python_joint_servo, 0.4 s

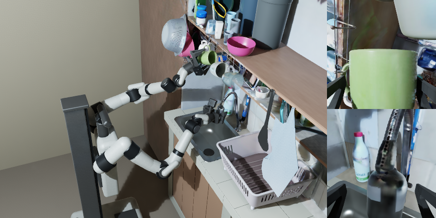R joints -40 6 -1 -108 28 55 -9, 703 -56 -181, 87 50 -7, 50 -87 0, 89. L joints -100 4 -34 -74 -29 56 -16, 600 -50 173, 91 1 42, 42 -20 -89, 89. Torso joints 360. Base. Camera -187 -1557 1000, 28 78 -56, 94 -34 0
right.servo_j([-0.701, 0.112, -0.017, -1.883, 0.497, 0.959, -0.149])
right.gripper.move(0.089)
left.servo_j([-1.747, 0.075, -0.602, -1.291, -0.509, 0.979, -0.278])
left.gripper.move(0.089)
torso.move(0.360)
base.move(0.000, 0.000, 0.000)

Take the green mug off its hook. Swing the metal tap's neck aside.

right.servo_j([-0.702, 0.030, -0.083, -1.882, 0.460, 0.963, -0.038])
left.gripper.move(0.036)
base.move(0.000, 0.000, -0.001)
